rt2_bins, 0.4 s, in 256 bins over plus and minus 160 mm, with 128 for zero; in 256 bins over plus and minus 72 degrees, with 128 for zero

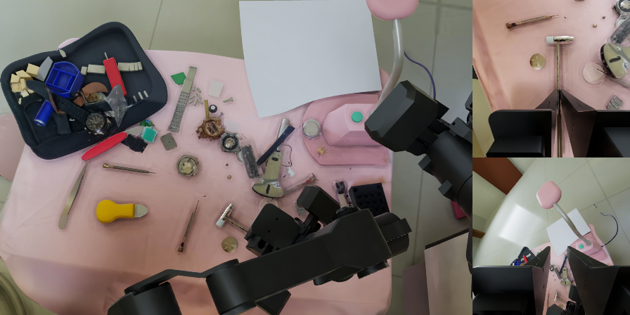R 353 -195 306, 76 30 -58, -12 -81 -58, 22. L 234 -60 21, 19 43 -88, 89 -45 -2, 3. Camera 84 -25 917, 30 3 -95, 11 -99 0

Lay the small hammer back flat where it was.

0 128 128 128 128 128 128 190 128 128 126 128 128 128 205
